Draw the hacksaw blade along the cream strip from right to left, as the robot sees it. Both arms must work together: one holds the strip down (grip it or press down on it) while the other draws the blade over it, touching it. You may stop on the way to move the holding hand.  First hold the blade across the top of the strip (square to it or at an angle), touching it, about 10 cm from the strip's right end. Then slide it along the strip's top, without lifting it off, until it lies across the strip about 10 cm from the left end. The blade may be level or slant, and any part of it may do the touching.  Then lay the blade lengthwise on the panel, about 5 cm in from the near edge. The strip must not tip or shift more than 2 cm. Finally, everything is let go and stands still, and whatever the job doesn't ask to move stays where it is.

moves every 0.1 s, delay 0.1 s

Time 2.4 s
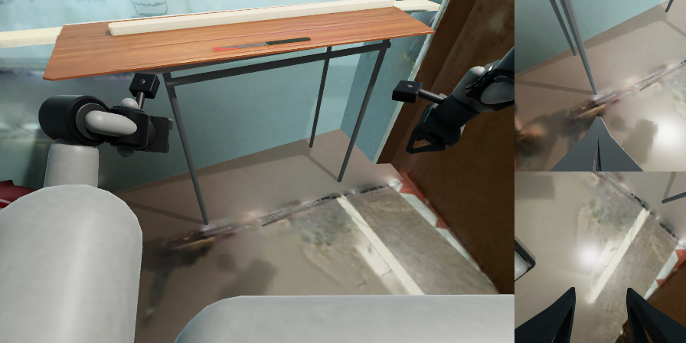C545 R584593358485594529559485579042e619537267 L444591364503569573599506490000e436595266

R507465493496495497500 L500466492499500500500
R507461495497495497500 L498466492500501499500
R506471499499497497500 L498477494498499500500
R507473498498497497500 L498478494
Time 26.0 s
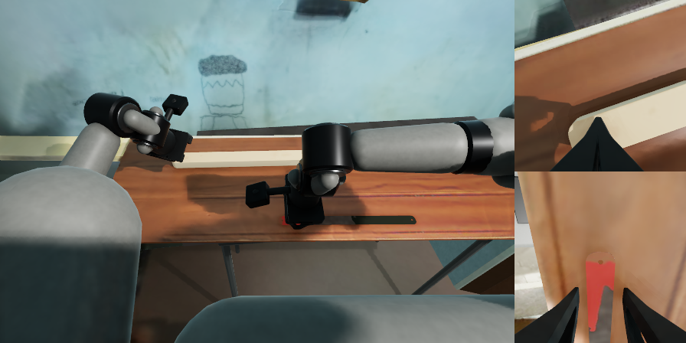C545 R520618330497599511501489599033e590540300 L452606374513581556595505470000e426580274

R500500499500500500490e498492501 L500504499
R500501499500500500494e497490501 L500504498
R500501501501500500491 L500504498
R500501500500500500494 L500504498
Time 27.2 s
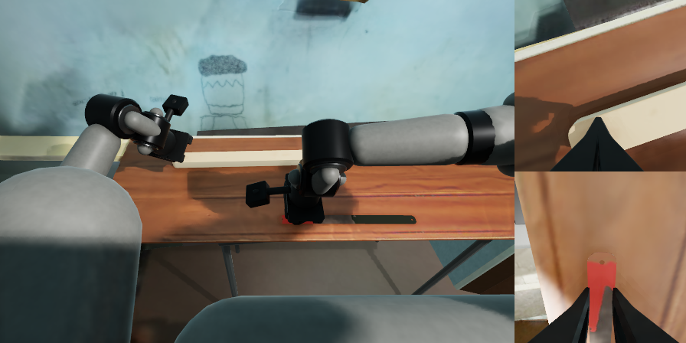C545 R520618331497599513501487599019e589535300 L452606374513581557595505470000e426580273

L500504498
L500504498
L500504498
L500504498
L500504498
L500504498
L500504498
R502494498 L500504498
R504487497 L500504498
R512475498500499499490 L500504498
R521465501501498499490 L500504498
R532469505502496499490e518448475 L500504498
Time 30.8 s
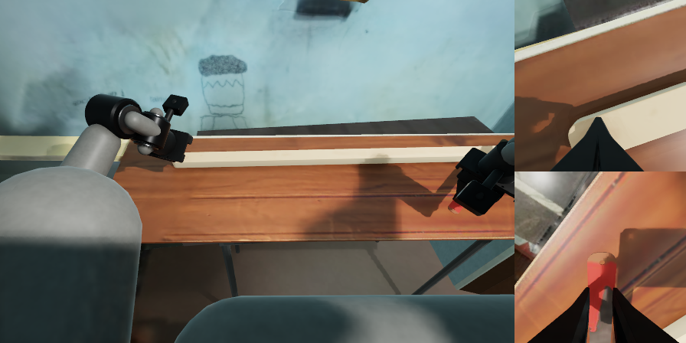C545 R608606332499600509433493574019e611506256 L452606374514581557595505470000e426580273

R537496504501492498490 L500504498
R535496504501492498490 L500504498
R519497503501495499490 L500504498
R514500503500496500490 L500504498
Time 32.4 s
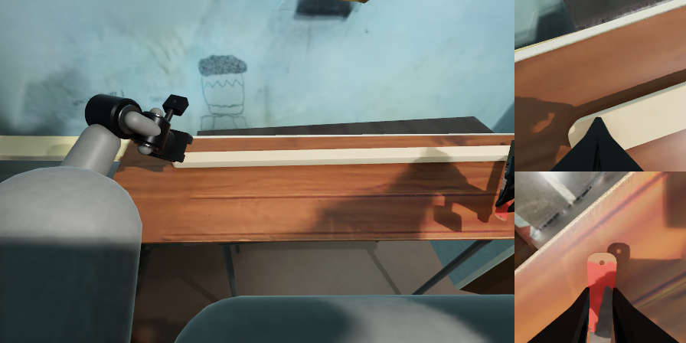C545 R630611334496600505422494562019e612514268 L452606374514581557595505470000e426579273

R499500501 L500504498
L500504498
R499498500 L500504498
R500498501 L500504498
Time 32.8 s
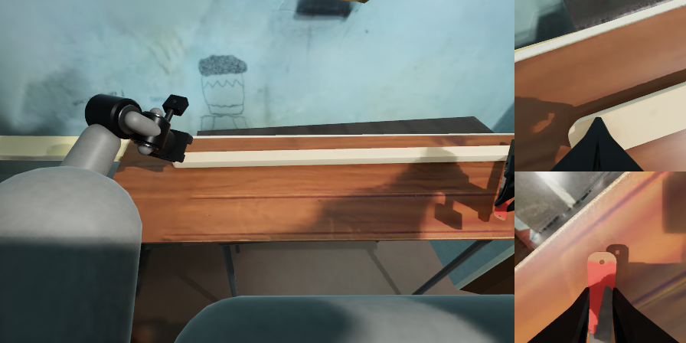C545 R630611334495600503422495562019e611515270 L452606374514581557595505470000e426579273

R500498501 L500504498
R499498500 L500504498
R498498500 L500504498
R499498500 L500504498
L500504498
L500504498
R499498500 L500504498
L500504498
L499504498
L500504498
L500504498
L500504498
L500504498
L500504498
R500498501 L500504498
L500504498
L500504498
L500504498
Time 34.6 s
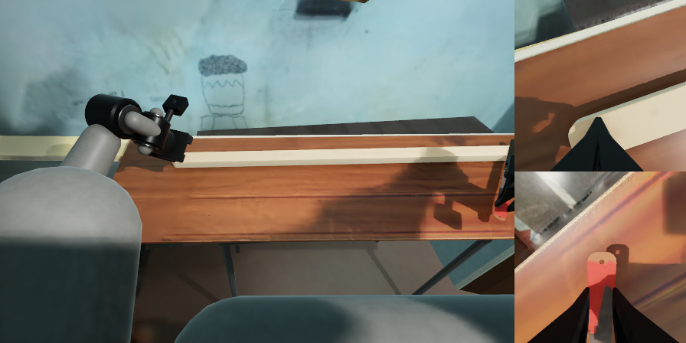C545 R630611334495600503422494562019e611515270 L452606374514581557595505470000e426579273

L500503498
L500504498
R498499501 L500504498
R496499500500499500490 L500504498
R492500498 L500504498
R490500498500499500490 L500504498
R488500498500498500490 L500504498
R489499496 L500504498
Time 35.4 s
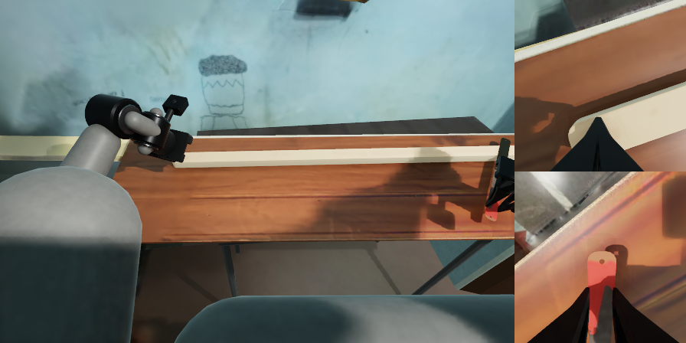C545 R624612334494600502419494559019e611514269 L452606374514581557595505470000e426579273

R486499496499499500490 L500504498
R483498496499498500490 L499504498
R478499496500497500490 L500504498
R474499495500497500490 L500504498
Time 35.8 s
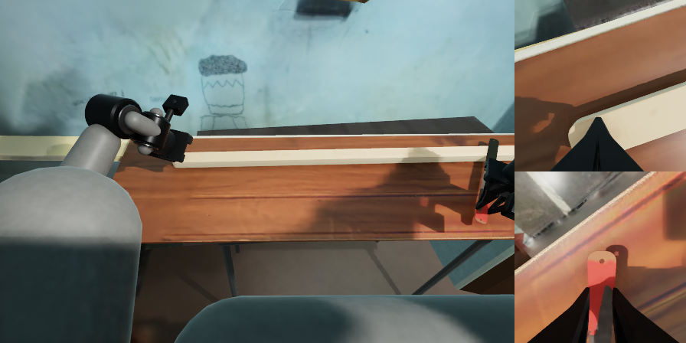C545 R615612332493600500417494555019e611512267 L452606374514581557595505470000e426579273

R472499494499497500490 L500504498
R469498495498496500490 L500504498
R467499495498496500490 L500504498
R466499495498496501490 L500504498
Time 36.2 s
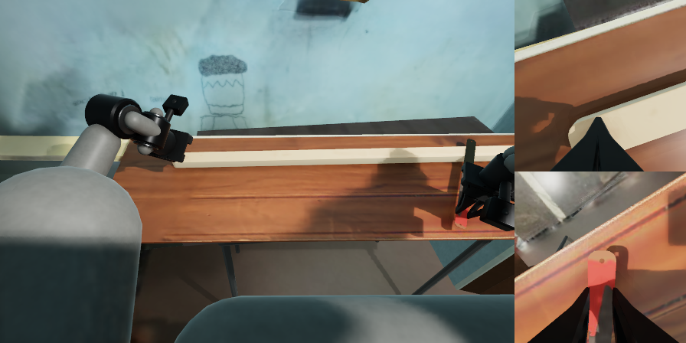C545 R604612329493600498414495551019e611511265 L452606374514581557595505470000e426579273

R475499495498497501490 L500504498
R474500496498496500490 L499504498
R469501496498496500490 L500504498
R468500496498496501490 L500504498
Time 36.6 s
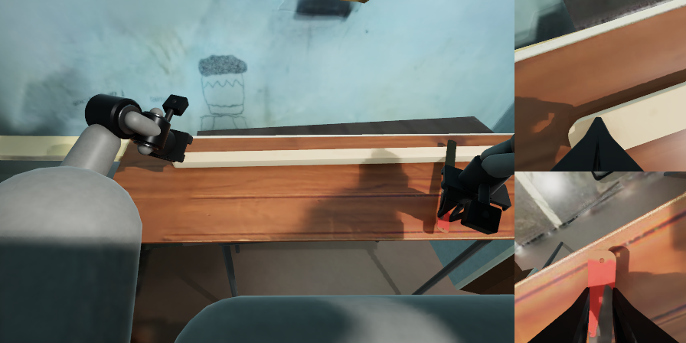C545 R593612327492599494412495547019e610510266 L452606374514581557595505470000e426579273

R468500496498496501490 L500504498
R467500495498496500490 L500504498
R469500496498496500490 L500504498
R469500496497495500490e499504508 L500504498
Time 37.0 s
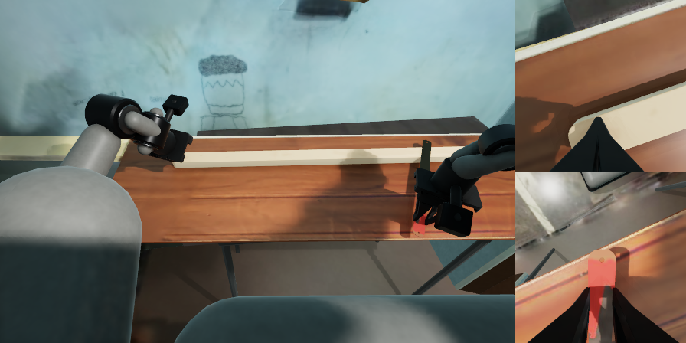C545 R579612325491599491409495541019e609510268 L452606374514581557595505470000e426579273

R468501495497496500490e499505509 L500504498
R469501496498497501490 L500504498
R470502495498496500490 L499504498
R467502495498496500490 L500504498
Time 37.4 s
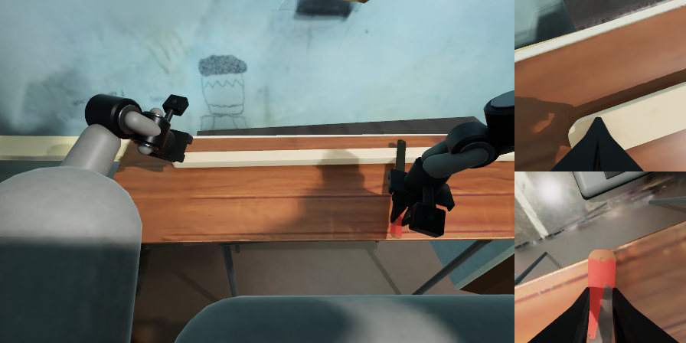C545 R568611324492599488407497536019e608511271 L452606374514581557595505470000e426579273

R468502495498496500490 L500504498
R469502495498496500490 L500504498
R467502494498496500490 L500504498
R469501494499496500490 L500504498
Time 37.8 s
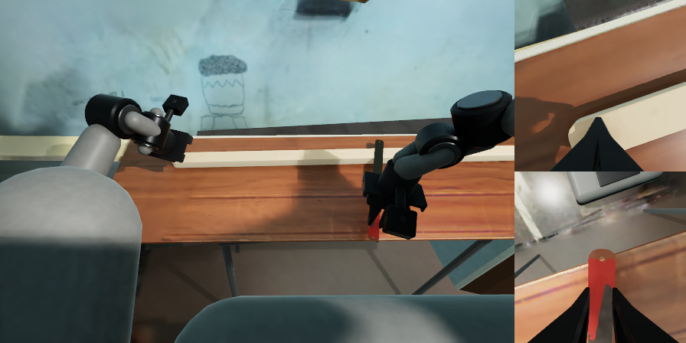C545 R553612323492599485405497530019e605512277 L452606374514581557595505470000e426579273

R468501494499495500490 L500504498
R467501495498495499490 L500504498
R470501496498496500490 L500504498
R467501495498496500490 L500504498
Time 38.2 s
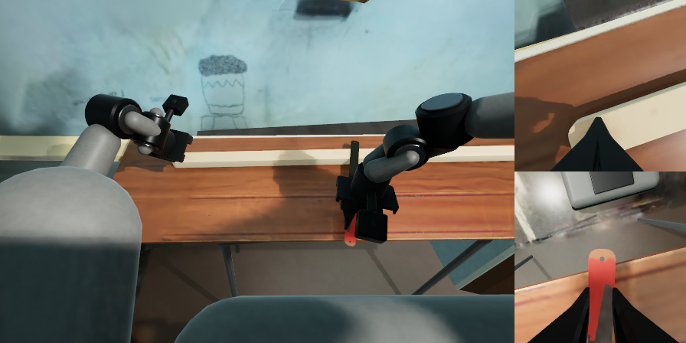C545 R543612321493598483403497524019e602513282 L452606374514581557595505470000e426579273

R466501496499496499490 L500504498
R467500496499495500490 L500504498
R467500495498496501490e490512517 L500504498
R467501497498496500490e488514518 L500504498
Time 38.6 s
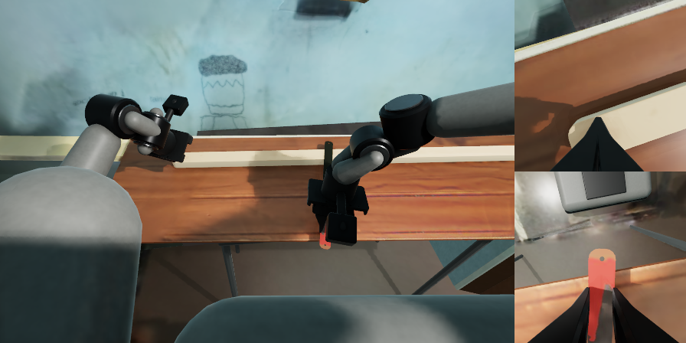C545 R531612321495598482402498519019e597516289 L452606374514581557595505470000e426579273

R470502495498496500490 L500504498
R468502495498496500490 L500504498
R466501497498496499490 L500504498
R469501497499497500490 L500504498
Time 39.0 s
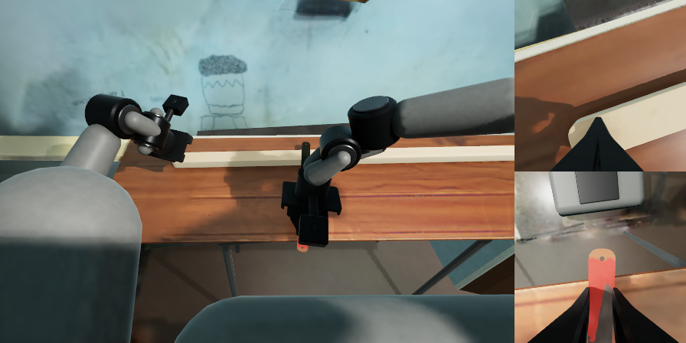C545 R518612319496598479401499512019e591520295 L452606374514581557595505470000e426579273

R469501497499497500490 L500504498
R467501498498496499490 L500504498
R471501499499497499490 L500504498
R468501496498496500490 L500504498
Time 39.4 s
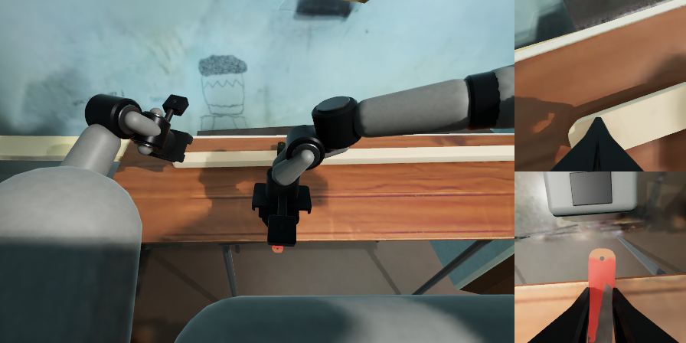C545 R505612318498598478400499506019e583524302 L452606374514581557595505470000e426579273

R467502498498496499490 L499504498
R470501499499497500490 L500504498
R468500495498496500490 L500504498
R467501499498496499490 L500504498
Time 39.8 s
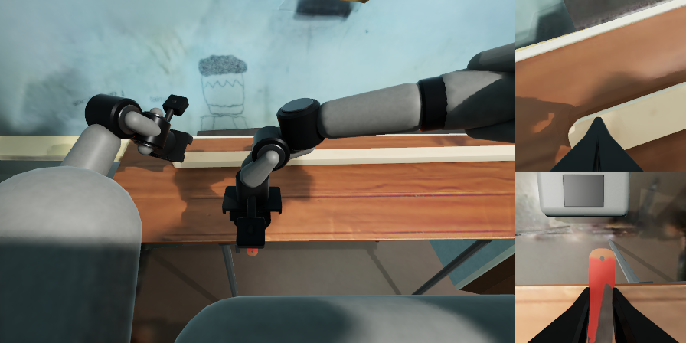C545 R494613317500597476400500500019e574529306 L452606374514581557595505470000e426579273

R469501498498497499490e476516509 L499504498
R472500494498496500490e478514507 L500504498
R476502497499497500490 L500504498
R479501500499497499490 L500504498
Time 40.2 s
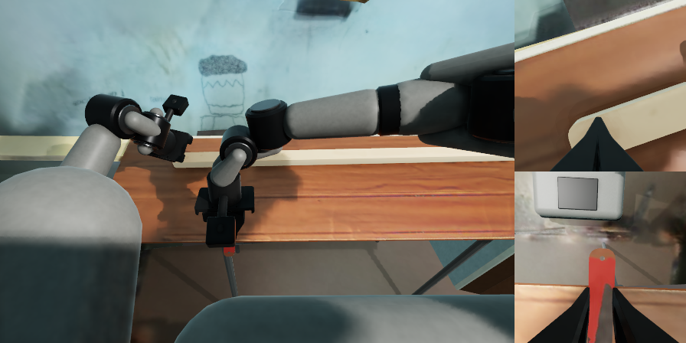C545 R483613317501597475400500497019e566533309 L452606374514581557595505470000e426579273

R485500498 L500504498
R488500498 L500504498
R490501499500499500490 L499504498
R490500501 L500504498
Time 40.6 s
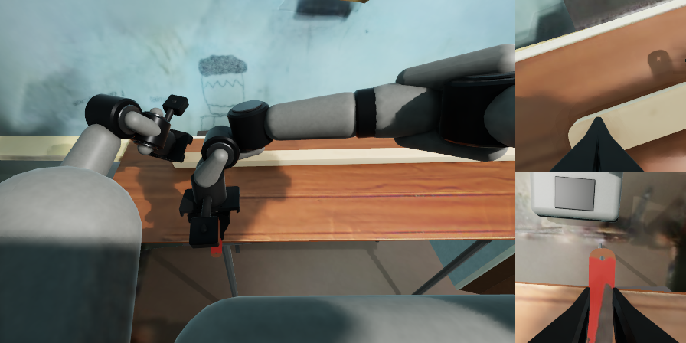C545 R478613317502596474400501494019e560535310 L452606374514581557595505470000e426579273

R491500500500499499490e487496501 L500504498
R492500500500498499490e487495500 L500504498
R493500500 L500504498
R493500499 L500504498
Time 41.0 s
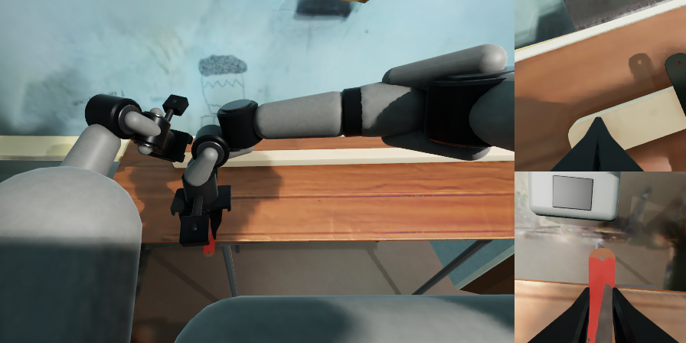C545 R474613317503596474400501492019e556535311 L452606374514581557595505470000e426579273

R495501499 L500503498
R497501499498499500490 L500504498
L500504498
R501501500498500499490e494494499 L500504498
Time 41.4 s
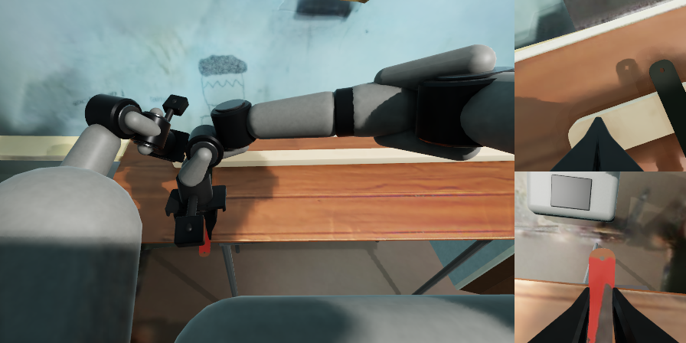C545 R473613317503596473400501490019e554535311 L452606374514581557595505470000e426579273

R500500499497501499490e494493499 L500504498
L500504498
L500504498
R502501500 L500504498
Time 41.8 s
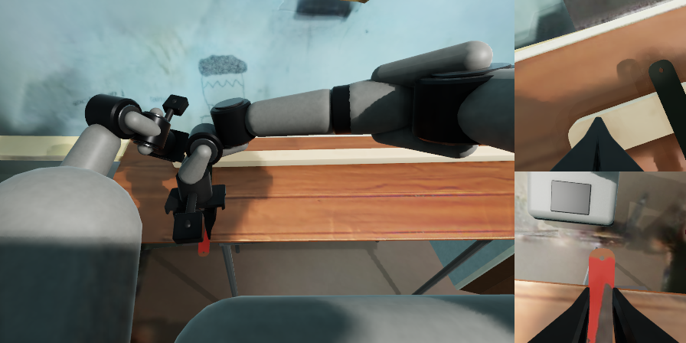C545 R472613317503596471400501491019e553534311 L452606374514581557595505470000e426579273

R502501500 L500504498
L500504498
L500504498
L500503498
L499504498
L500504498
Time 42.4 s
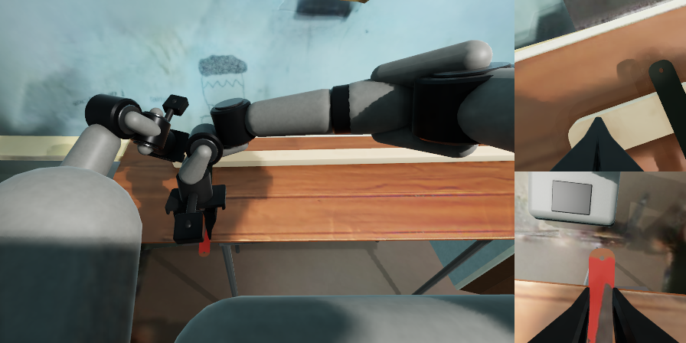C545 R473613317504595470400501491019e553534311 L452606374514581557595505470000e426579273

L500504498
L500504498
R500494499 L500504498
R500489499 L499504498
R503484501501505501490 L500504498
R505481501501509501490 L500504498
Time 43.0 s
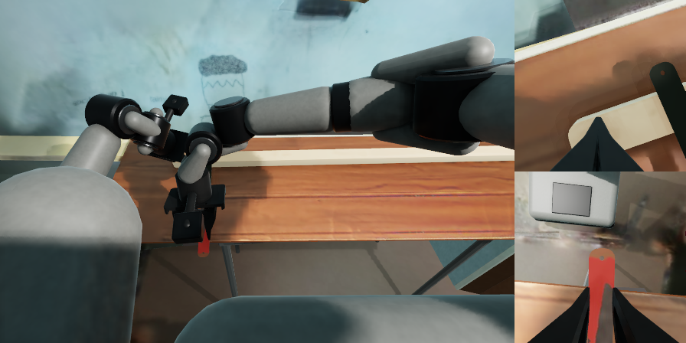C545 R473609315502595470400501494019e555532310 L452606374514581557595505470000e426579273

R510487507501515501490 L500504498
R511494510501518502490 L500504498
R512497509501519503490 L499504498
R514500508500519502490 L500504498
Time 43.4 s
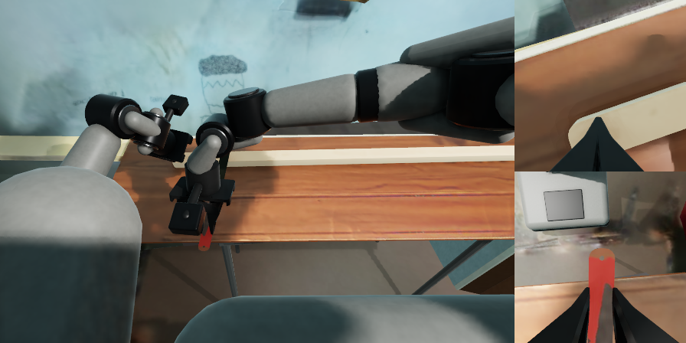C545 R476607318492595470402498519019e563528309 L452606374514581557595505470000e426579273

R513499508500519502490 L500504498
R513499508501519502490 L500504498
R513498507501519502490 L500504498
R513498507500519502490 L499504498
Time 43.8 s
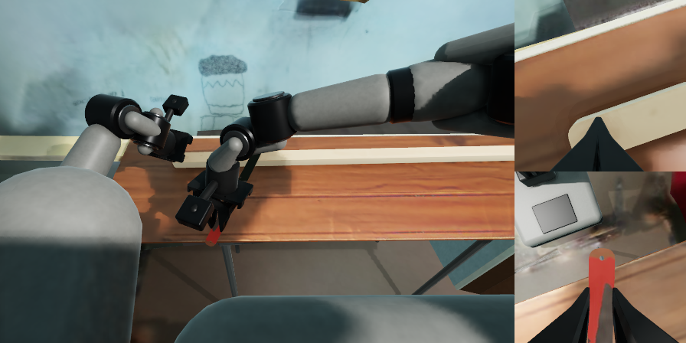C545 R480608320483595473409495541019e570526307 L452606374514581557595505470000e426579273

R513499508500519502490 L500504498
R513499508500519502490 L500504498
R513499507500519502490 L500504498
R512499506500519502490 L500504498
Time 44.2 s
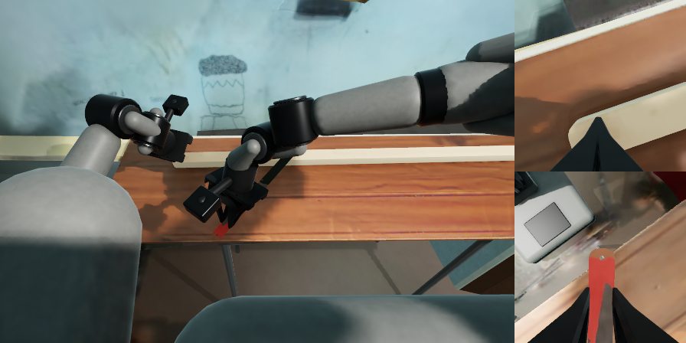C545 R485608323472594480426492567019e577525305 L452606374514581557595505470000e426579273

R513500505500519502490 L500504498
R512500506500518502490 L500504498
R513501505500518502490 L500504498
R513501505500519502490 L500504498
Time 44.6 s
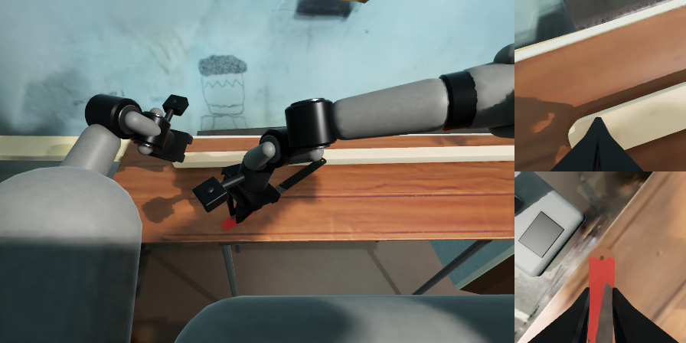C545 R489608326466593487444490582019e582525303 L452606374514581557595505470000e426579273

R512500505499519502490 L500504498
R512499506499519503490 L500504498
R511497508500519503490 L500504498
R512499507500519502490 L500504498
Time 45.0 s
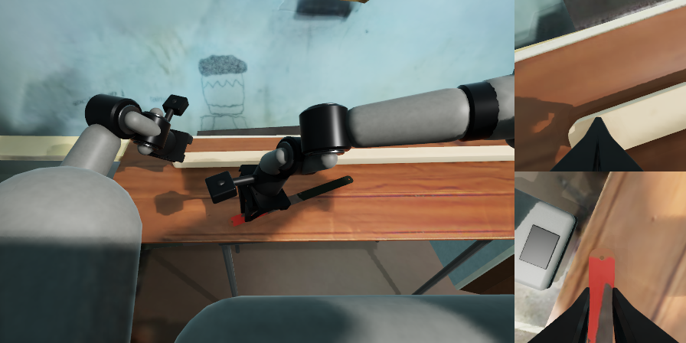C545 R494609328461592496468490594019e587529301 L452606374514581557595505470000e426579273

R511501506500519503490e514519495 L500504498
R510502505500518503490e514521495 L500504498
R509508503499513502490 L499504498
R506511503499508501490 L499504498
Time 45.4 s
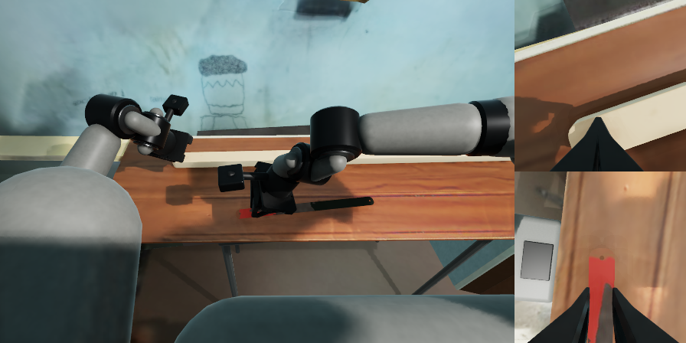C545 R498611330458591506491489599019e591534299 L452606374514581557595505470000e426579273

R503509503499505501490 L500504498
R503506503500504500490 L500504498
R502503504500503500490 L500504498
R501503503 L500504498
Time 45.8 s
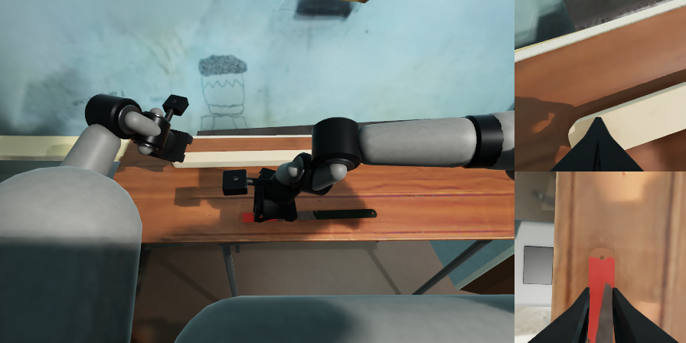C545 R499614330458590507496490599019e592538299 L452606374514581557595505470000e426579273

R501504504 L500504498
R501505503 L500504498
R500506502 L499504498
R499503502 L500504498
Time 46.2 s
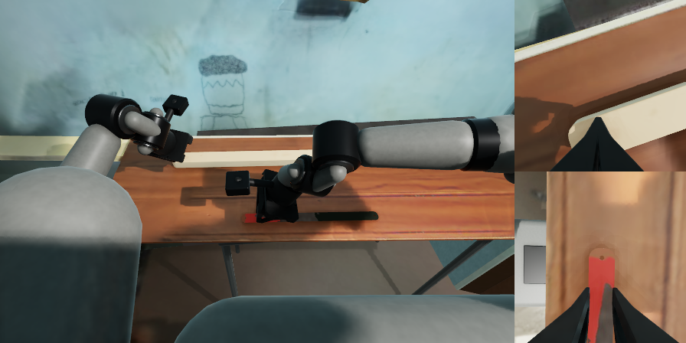C545 R500616331458591507497491600019e592539299 L452606374514581557595505470000e426579273

R499501501 L500504498
R498500500 L500504498
R498500500 L500504498
R498499500 L500504498
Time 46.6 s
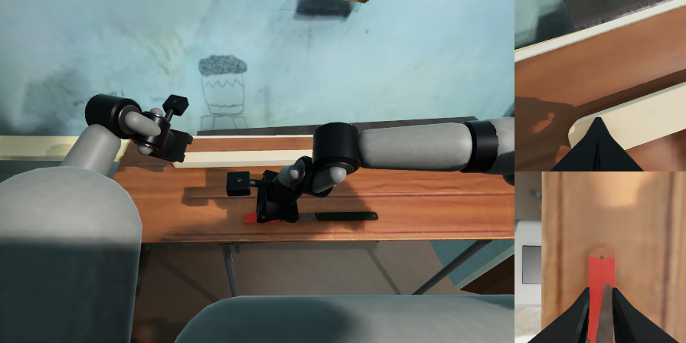C545 R500616331458591508498490600019e592539299 L452606374514581557595505470000e426579273

R498499500 L500504498
L500504498
L500504498
L499504498
L500504498
R499498501501500500514 L499501497
R499498500501500500510 L497499497
R500497500500500500526 L495494496
R501497500500501500519 L494488495
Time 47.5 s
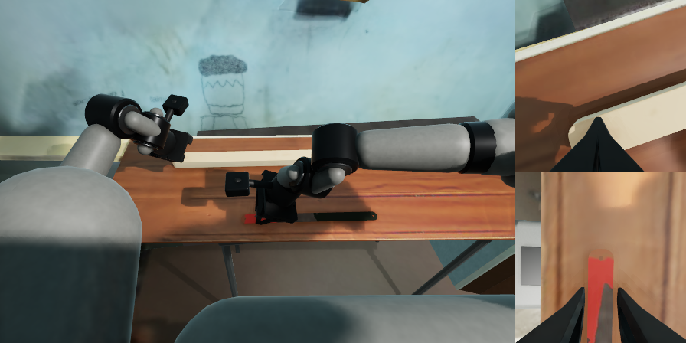C545 R499616331458590508497490599035e592540299 L451606374514581557595505470000e426579273

R501492499500501500528 L492483494500500500527
R502488499500500500520 L494478495500500500527
R502476498500500499529 L492480495500500500540
R504470500500501499520 L494481496501501500531
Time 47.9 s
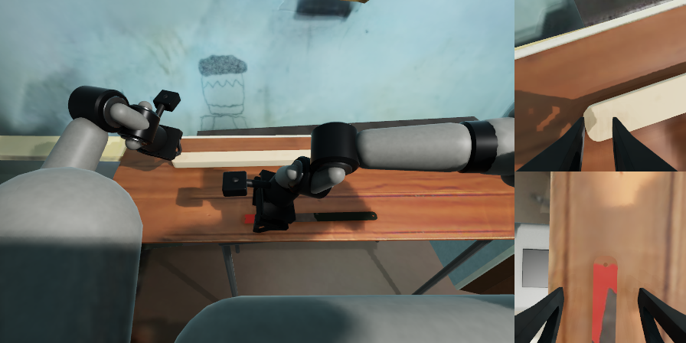C545 R498613330457590508497490599071e592538299 L448602371514582555596504471034e425578273

R504474501501501499510 L496484497501501500519
R506481500500501499510 L497487497500500501540
R505483498499501499510 L498488497500500500538
R504482501500501499506 L498486499501500500524
